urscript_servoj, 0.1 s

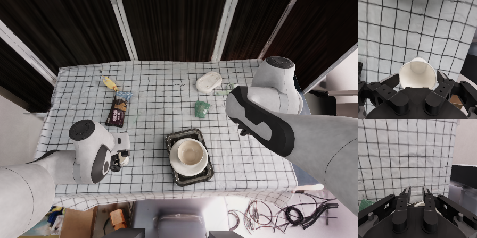R joints 3 7 -4 -126 0 123 41, 495 -263 175, -19 0 -98, -98 -4 19, 28. L joints -1 1 2 -157 -1 158 34, 394 259 74, 0 0 -100, -97 -22 0, 85. Camera 226 -11 854, 41 1 -91, 2 -100 0
servoj([0.0463, 0.1231, -0.0651, -2.2057, -0.0002, 2.1386, 0.7216]) # right
rq_move(172) # right
servoj([-0.0104, 0.0243, 0.0341, -2.7447, -0.0095, 2.7637, 0.5902]) # left
rq_move(0) # left

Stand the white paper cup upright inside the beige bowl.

servoj([0.0359, 0.1156, -0.0743, -2.1933, -0.0088, 2.0963, 0.7004]) # right
servoj([-0.0091, 0.0160, 0.0354, -2.7511, -0.0086, 2.7614, 0.5909]) # left
